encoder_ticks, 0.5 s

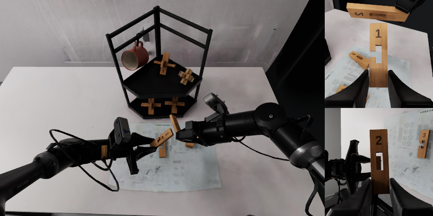R joints 19 79 -58 57 58 -8, 241 -49 240, 16 77 -61, 12 -63 -77, 24. L joints -16 84 -29 81 -56 -58, 239 47 177, 25 -90 -36, -94 -31 12, 24. Camera 10 2 715, 57 2 -82, 2 -100 -1
2261,2942,1391,2699,2703,1956,24,1870,3002,1714,2965,1416,1394,24

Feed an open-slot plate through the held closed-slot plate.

2260,2942,1392,2699,2703,1956,12,1871,3007,1701,2961,1416,1389,12
